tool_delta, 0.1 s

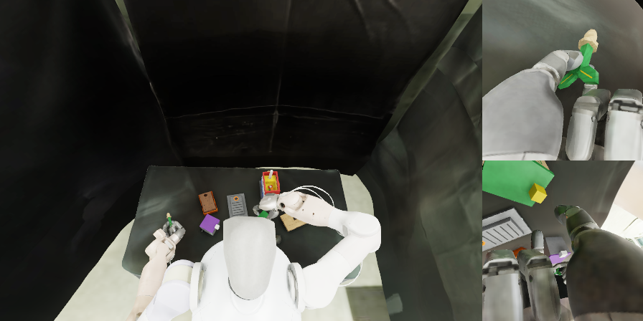R 97 1240 480, -20 96 -18, 71 2 -70, 31, tips -47 -77 199, -43 -115 198, -22 -78 97, -3 -80 91, 16 -85 80. L -383 1288 468, -44 22 87, 87 35 35, 8, tips -39 87 191, -39 104 191, -25 78 97, -3 80 93, 15 86 83. Camera 1352, -1 83 56, 100 1 0

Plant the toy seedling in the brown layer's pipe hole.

R500500500500500500502t500500500i500501500 L530490514504519518492t500500500r500500500
